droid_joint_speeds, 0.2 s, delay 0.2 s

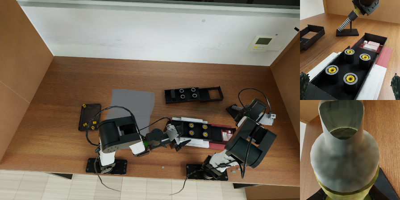R joints -37 88 37 15 12 63, 304 -521 120, 51 -65 -56, -74 -1 -67, 26. L joints -67 105 21 75 -1 0, 166 -129 126, 41 -90 -14, -91 -42 0, 94. Camera -145 38 925, 52 1 -85, 5 -100 2

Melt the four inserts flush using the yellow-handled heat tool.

[-0.01, 0.00, 0.00, -0.01, -0.01, 0.00, 1.00, 0.00, 0.00, 0.00, 0.00, 0.00, 0.00, 0.00]
